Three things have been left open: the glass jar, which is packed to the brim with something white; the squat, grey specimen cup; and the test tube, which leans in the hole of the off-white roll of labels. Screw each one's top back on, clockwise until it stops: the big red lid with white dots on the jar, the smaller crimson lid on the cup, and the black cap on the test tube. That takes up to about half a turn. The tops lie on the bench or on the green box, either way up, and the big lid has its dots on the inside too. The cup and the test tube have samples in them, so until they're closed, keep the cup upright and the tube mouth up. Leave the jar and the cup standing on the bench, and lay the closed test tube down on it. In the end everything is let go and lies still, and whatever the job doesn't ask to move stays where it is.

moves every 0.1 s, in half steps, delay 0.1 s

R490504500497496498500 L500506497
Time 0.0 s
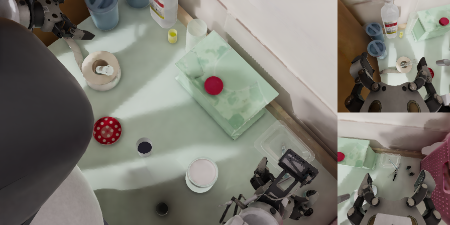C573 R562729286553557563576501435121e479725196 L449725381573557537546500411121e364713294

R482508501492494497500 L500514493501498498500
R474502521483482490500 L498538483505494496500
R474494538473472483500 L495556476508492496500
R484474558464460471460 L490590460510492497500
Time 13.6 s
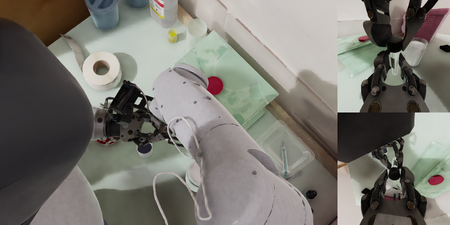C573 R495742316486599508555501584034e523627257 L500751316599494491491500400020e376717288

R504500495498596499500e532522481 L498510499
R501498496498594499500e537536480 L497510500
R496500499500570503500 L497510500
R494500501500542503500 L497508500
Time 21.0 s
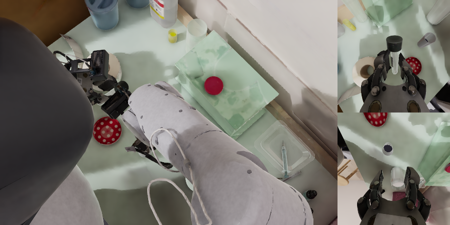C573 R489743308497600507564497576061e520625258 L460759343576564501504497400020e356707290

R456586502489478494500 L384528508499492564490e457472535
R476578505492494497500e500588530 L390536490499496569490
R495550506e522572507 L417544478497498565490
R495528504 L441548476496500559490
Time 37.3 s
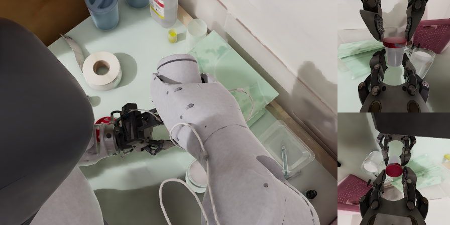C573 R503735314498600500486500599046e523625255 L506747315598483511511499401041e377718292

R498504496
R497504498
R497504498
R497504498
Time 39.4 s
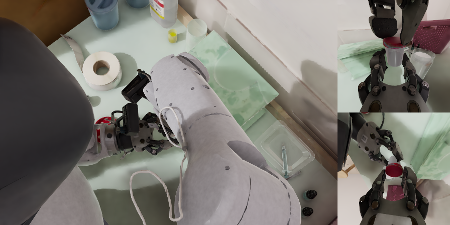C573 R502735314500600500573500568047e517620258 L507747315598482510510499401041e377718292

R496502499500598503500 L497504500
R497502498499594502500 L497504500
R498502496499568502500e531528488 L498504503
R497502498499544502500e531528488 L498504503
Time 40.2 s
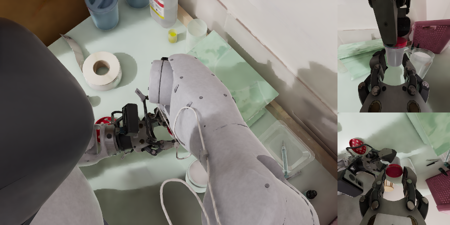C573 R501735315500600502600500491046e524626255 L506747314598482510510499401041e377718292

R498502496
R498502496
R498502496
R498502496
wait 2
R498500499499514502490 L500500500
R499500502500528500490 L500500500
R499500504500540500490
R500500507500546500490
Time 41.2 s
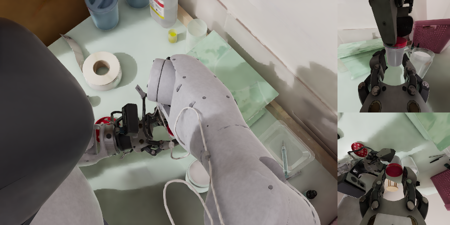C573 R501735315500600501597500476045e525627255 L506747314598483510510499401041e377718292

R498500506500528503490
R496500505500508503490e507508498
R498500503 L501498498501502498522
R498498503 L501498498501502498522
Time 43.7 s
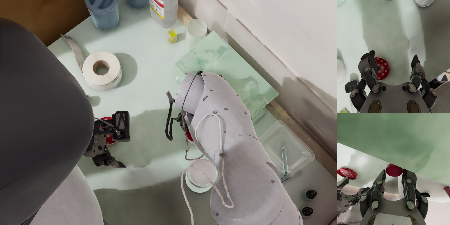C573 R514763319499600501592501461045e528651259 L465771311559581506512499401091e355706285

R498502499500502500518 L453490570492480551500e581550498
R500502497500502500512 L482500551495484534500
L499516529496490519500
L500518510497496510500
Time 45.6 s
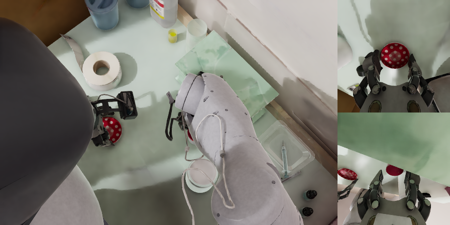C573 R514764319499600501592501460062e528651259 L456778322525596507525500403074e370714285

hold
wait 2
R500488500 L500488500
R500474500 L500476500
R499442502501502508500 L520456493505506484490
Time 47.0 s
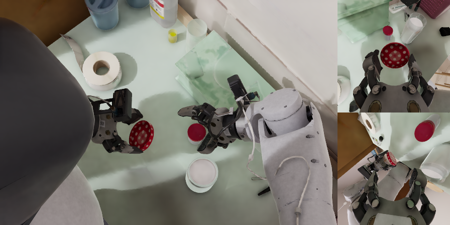C573 R507730312424563519542568440091e544657232 L483748311588546493502482402073e357707285

R486458465508528580500 L544436491454504428490
R477472478507520560500 L540436500451506436490
R473490490505514544500 L538436499449510442490
R474494498503506522500 L537438500459510455490
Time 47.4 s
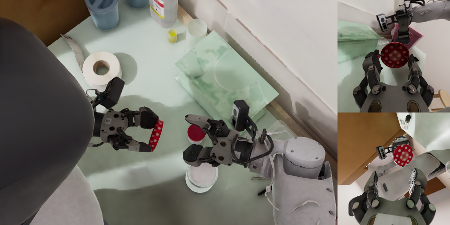C573 R504722307408517536492581442091e545671221 L491733308598492482480453414073e362711289

R480504500 L534450498470508470490e531522553
R492500504 L526462495482506481490e511512558
Re498508496 L518478489492506491490
L510488493
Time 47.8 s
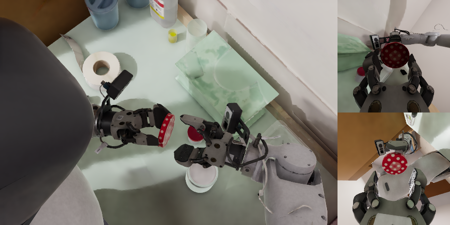C573 R501722307408512537487580442091e545674220 L497724308593469481466442426073e368716297

L504496498e500500510
Le497500510
hold
hold
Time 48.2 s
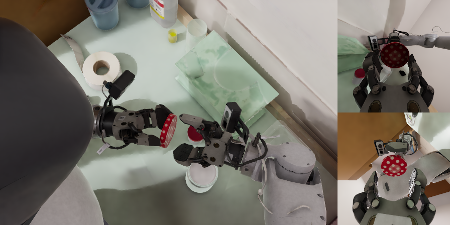C573 R501722308408511537486581442091e544675220 L498723308593468481465442427073e369716298

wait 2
R490500503
R481502506
R477502508
R476502509
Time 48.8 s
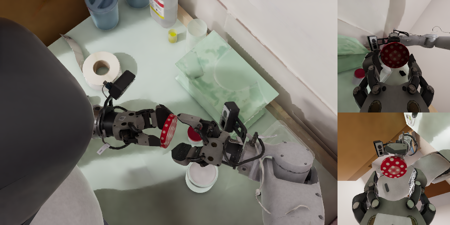C573 R499722308408512538487581442091e544675220 L498723308593468481465442427073e369716298

R482500507500498500460
R490498503500498500460
R494498501500500500460
R494498501500498500460
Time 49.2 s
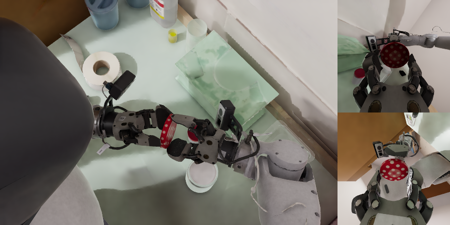C573 R498722309408512538487581442075e544675220 L498723308593468481465442427073e369716298

R496498499500498500460
R496500499500498500460
R496500499
R496500499
R496500499
R496500499
R496500499
R496500499
R496500499
R496500499
R496500499
R496500499 L500498500500500500518
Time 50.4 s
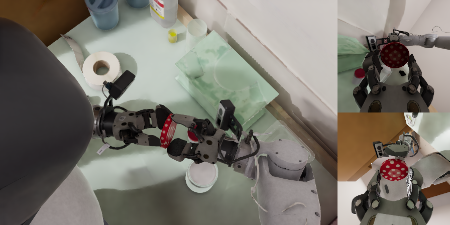C573 R498722309408512537487581442075e544675221 L498723308593468481465442427073e369716299

R496500499 L500498500500500500518
R496498499 L497500500500500500515e491496528
L494506501e485494536
R510500497 L474514498505502504500
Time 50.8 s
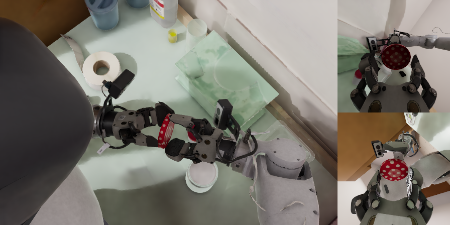C573 R496722309408512536488581442075e544675221 L498722308593467482465442427090e367715301

R516498495 L457524501505502506500
R527504490502494481490 L486550475518498519500
R534510488501486461490 L522570447534496528500e495498494
R537514487507474440490 L544578428540500527508e520510487
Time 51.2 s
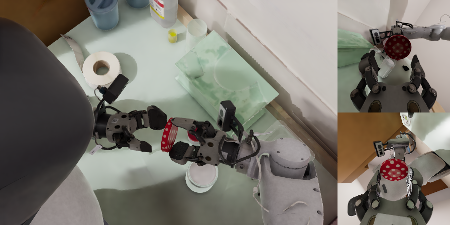C573 R499723307408520532497581442075e545672221 L495730306596479480472447420090e364714303

R536522485511466426490 L554588423544502525508
R534522485517454420490 L549600441548500516506
R530526483518444419490 L535610453551504508500
R526526485520436423490 L523606480547504497500
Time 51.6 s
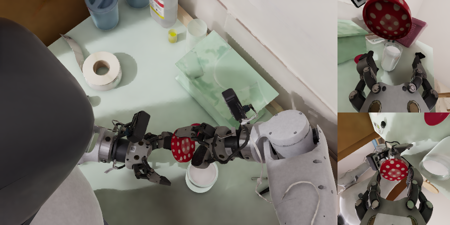C573 R506730302425565512555571456075e546658225 L505750293597501478479475406098e371717301

R523526482522430427490e491444526 L518588496541504488500
R520526483523426432490e490454520 L526556499525502494500
R515524484524422438490 L536522492510502497500
R513522482523416445490 L520518493
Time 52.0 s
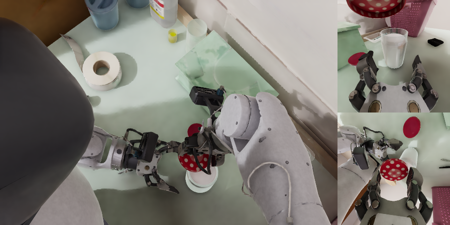C573 R512738298468595497595532506075e544647231 L509762292597499477477498403098e381720303

R500500500500500500490 L500500500500500500500
R500500500500500500490 L500500500500500500500
R522506507509482484490 L496506502
R492500494501486496490 L502508497
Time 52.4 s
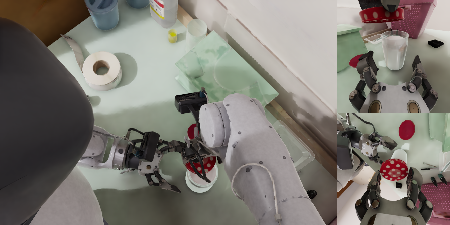C573 R514740297483599498595517527075e543643232 L511762292597498477477499403098e381720304

hold
hold
R503498502
hold
hold
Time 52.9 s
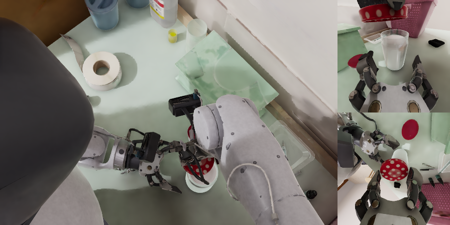C573 R513740296484599497594516530075e543642233 L511762292597499477477499403098e382720303

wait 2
R501500498504500491490 L503506500500500503500
R502502497506500482490 L507510498502500507500
R500502493509492464490 L516516495503500510500
R502500494512484447490 L525516494504502511500
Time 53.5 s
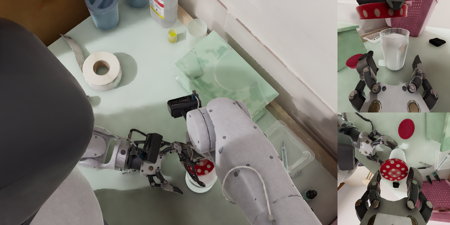C573 R515740296495600501595504530075e542640234 L512763292597502477477499403098e383720303

R496498492517454440490 L530510493504502505500
R497500490521430438490e468462543 L533502492
R495502484517412453490e479464514 L528502493
R489502482511400468490 L518504496
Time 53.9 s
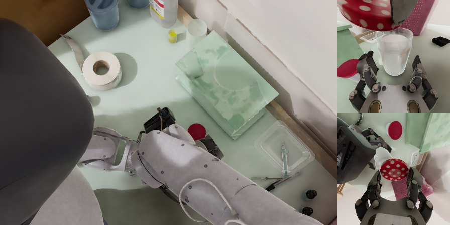C573 R516741296533592523570460559074e537631240 L518764290597505476476500403098e388721303

R498500483506398482490 L507504500
R501500478497398490490 L500504500
R510496480482402497490e494446441 L497504500499500502460
R510496480470404497490e488452459 L499504502499500502460
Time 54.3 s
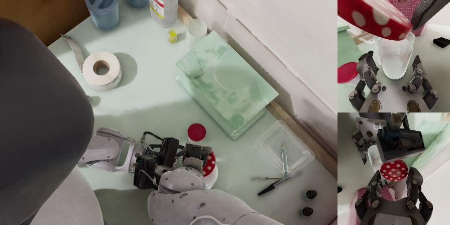C573 R514741293513588545504454589074e534621236 L520764290597505476476500403092e390721303

R518492493458422496490 L499504502499500502460
R516494492444436491490 L497504500499500502460
R509500504450460490490 L497504500499500502460
R504510508457482491490 L500504500502500501460
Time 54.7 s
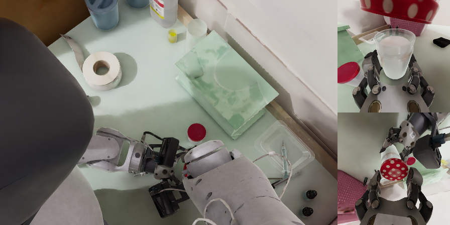C573 R517741289497599514454487588074e528613238 L520764290597505476476500403076e390721303

R495516506477492498490 L498504499
R494518508494496501490e502520517 L498504499
R496512499
R494504501
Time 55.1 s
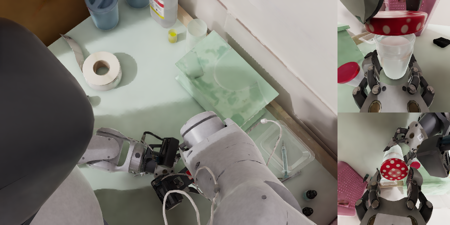C573 R517743290500600499449501586074e523615247 L520764290597505476476500403076e390721303

R496500502
hold
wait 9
R504504498
R508508496
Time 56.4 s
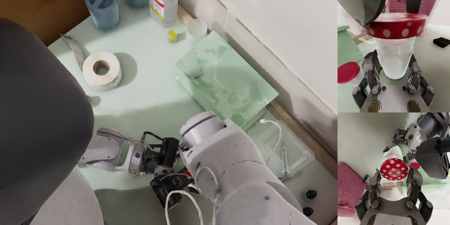C573 R517743290499600499449501586074e524616247 L520764290597505476476500403076e390721303

R508514496
R505520496
R504524498
R501524498
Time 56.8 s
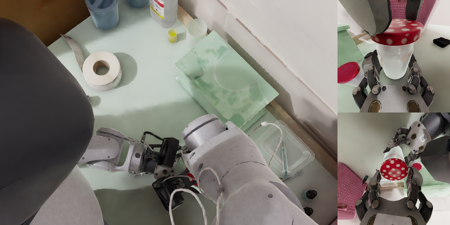C573 R518746290499600499449501586074e525618248 L520764290597505476476500403076e390721303

R501516498500502500490
R498510499500506500490
R498506499500526500490
R497506498500542500490
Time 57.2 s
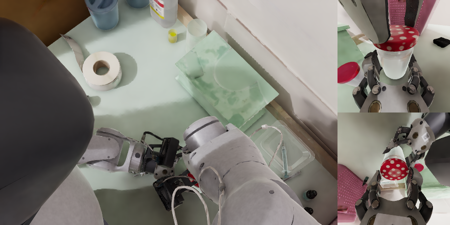C573 R518748290500600499454501589074e526620248 L520764290597505476476500403076e390721303

R497506498502560501490
R496506499500574503490e524520485
R496502499499578502490e521518486
R496502499499578502490
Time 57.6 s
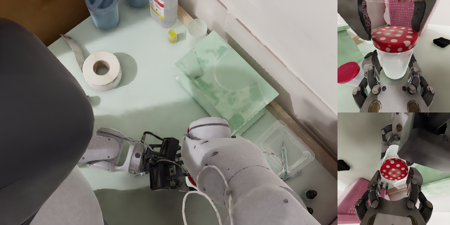C573 R518749290500600500500500600074e529622247 L520764290597505476476500403076e390721303

R496502499500570503490
R496502499500562503490
R496502499499538502490
R496502499500518500490e510510493
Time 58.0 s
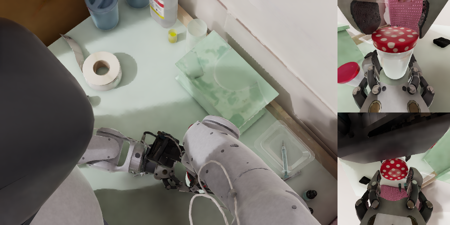C573 R517749290499600500547500588074e530623245 L520764289597505476476500403076e390721303

R496500499500508500490e510508493
R496500499
R496500499
R496500499
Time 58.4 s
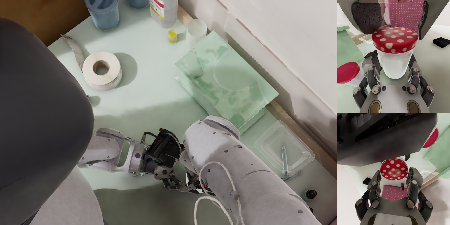C573 R517749290499600500552500585074e531624245 L520764289597505476476500403076e390721303

R496500499
R496500499
R496500499
R496500499
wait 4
L499504502
R497500500502510501508
R497500500502522501500
R497502500499546502500
R499502502499564502500
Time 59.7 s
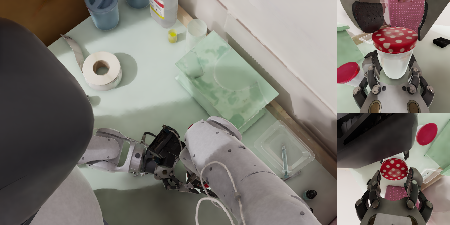C573 R517749290499600501564500577074e532625244 L520764289597505476476500403076e390721303

R500504500500572500500
R501504498500576500500e529532474
R501504498499574502500e533538469
R500504497500574503500
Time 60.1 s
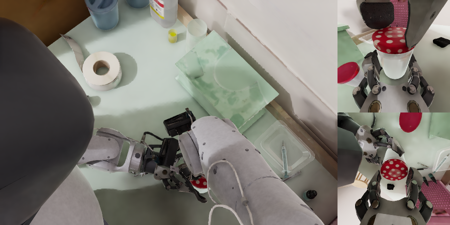C573 R517749291500600501594500533074e535629242 L520764289597505476476500403076e390721303

R500502497499554502500
R498504496499532502500
R498504496499516502500
R498504496
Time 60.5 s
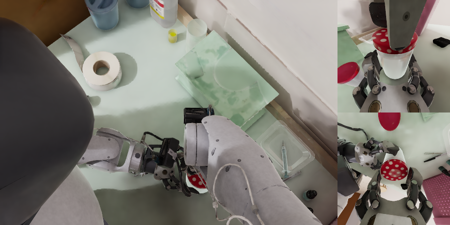C573 R517749292500600502600500499073e538632238 L520764289597505476476500403076e390721303

R498504493
R498504493
R498504493
R498504493
R496504495
R496504495
R498504493
R498504493
R498504493
R498504493
R498504493
R498504496498510499500
R498504496498522499500
R500502497499546502500
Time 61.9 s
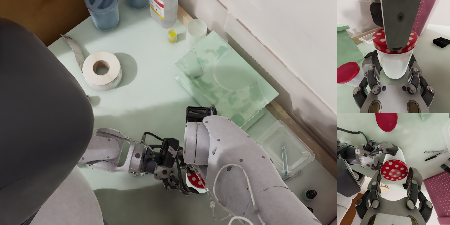C573 R517749292500600502600500492073e539634238 L520764289597505476476500403076e390721303

R501502498499564502500
R501502498499574502500
R500502500500578503500e527558463
R497502498500574503500e527568457
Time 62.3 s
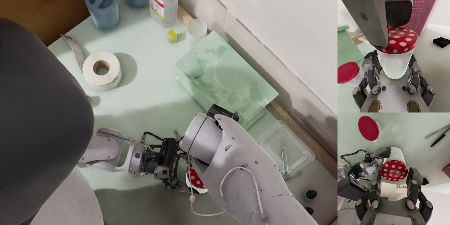C573 R518749293502600502584499446073e542639234 L520764289597505476476500403076e390721303

R495502496501572506500
R494504495501554506500
R490502493499536504500
R491500498499514502500e494484511
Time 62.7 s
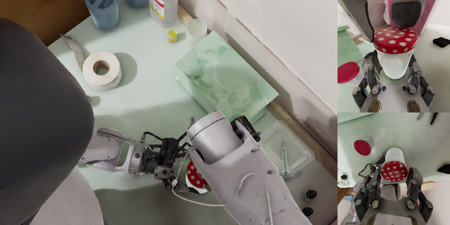C573 R519749293501600502551501414074e544645230 L520764289597505476476500403076e390721303

R494500501e494488511
R496500502
R496500502
R496500502
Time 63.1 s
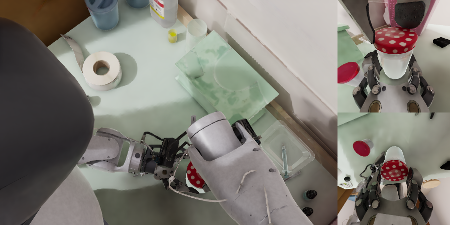C573 R518749292501600501548500412073e544643231 L520764289597505476476500403076e390721303

R496500502
R496500502
R496500502
R496500502
R496500502
R496500502
R496500502
R496500502
R498498503502510501504 L499504502499498502504
R499500502502520501500
R497500500500538503500e499496502
R497500498499552502500e494484508
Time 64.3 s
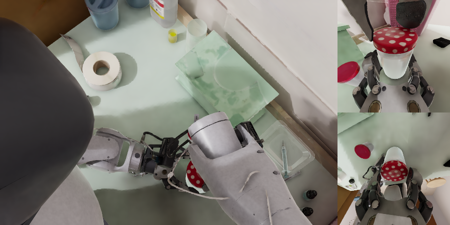C573 R519749293502600502536501407073e544644230 L520765289597505476476500403076e390721302

R494502498499534502500
R487502500500514503500
R489502502500506503516e487468520 L500502500502500501523
R489502502500500503516e483460527 L500502500502500501523
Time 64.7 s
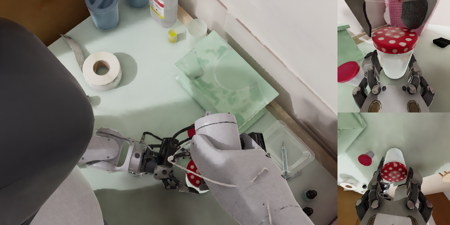C573 R519749293501600501515501401075e544642231 L520765290597505476476499403079e389721302

R506498499500496497510 L500500500500500500515
R510498500
R506498499e488478513
Re488476516
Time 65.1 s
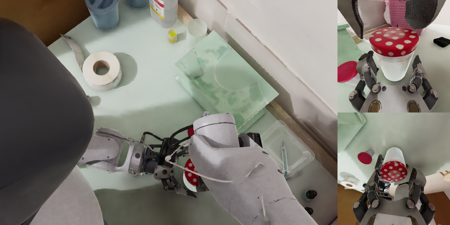C573 R518749293500600502515502401087e542638234 L520765290597506476476500403097e389721302

R506498499
hold
hold
hold
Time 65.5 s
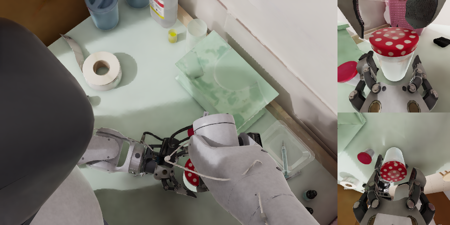C573 R519749293501600501516501401087e541636235 L520765290597506476476500403097e389721302

hold
hold
hold
hold
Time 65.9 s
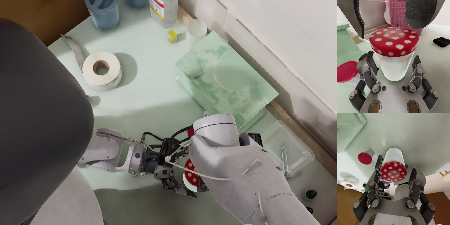C573 R519749293501600501516501401087e540634235 L520765290597506476476500403097e389721302

hold
R500488500 L488500503
R500474500 L475500506
R498442499e479440494 L450486507
R494416498e470418487 L431474506
R498398499 L433446500
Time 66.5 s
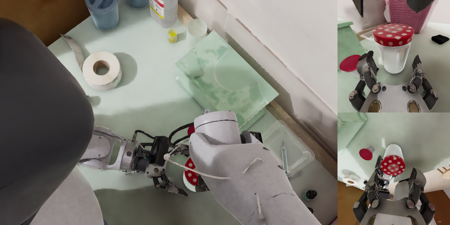C573 R517741292500600501515501401087e538628234 L512764291597507476476500403097e382720303

R496392495 L442426494
R497414500 L460436493
R500438503e460438490 L475458494
R500468500e458446506 L490478497
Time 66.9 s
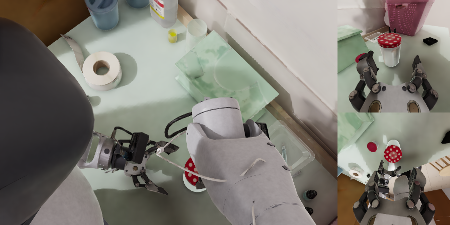C573 R516724291500600501515501401087e533615229 L502755290597507476476500403097e369716303

R507484500 L500486500
R504496498 L503488502
Re491492506 L503488502
Re491494506 L502488501
